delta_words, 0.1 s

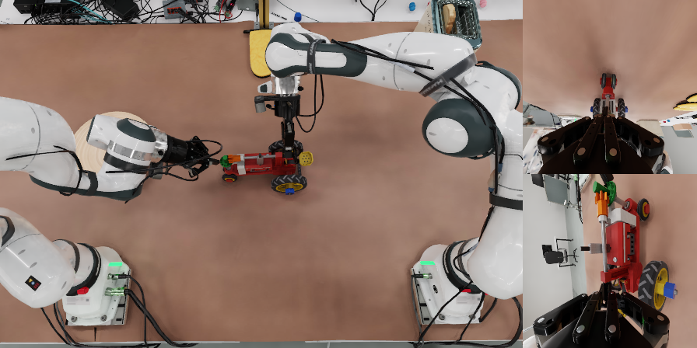R 69 891 405, 4 66 -75, -4 75 66, 12. L -153 908 386, 73 68 5, -6 0 100, 0. Camera 1045, -1 93 36, 100 1 0

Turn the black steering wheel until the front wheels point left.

R right 2 tipaway 0 close 12 L left 14 down 37 tipaway 0
